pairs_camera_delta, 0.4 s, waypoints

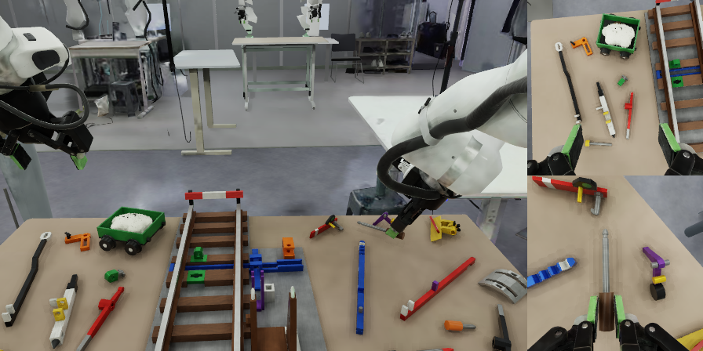R 308 129 910, -32 69 64, 64 -34 69, 17. L -331 -15 616, 2 61 79, 100 0 -2, 82. Camera 557, -1 -90 -43

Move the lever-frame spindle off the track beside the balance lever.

R: position x=+6 y=-1 z=+13 rotation rx=+0.3 ry=+1.5 rz=+1.3 grip=-16 | L: position x=+0 y=+1 z=+0 rotation rx=+0.1 ry=-0.1 rz=+0.0
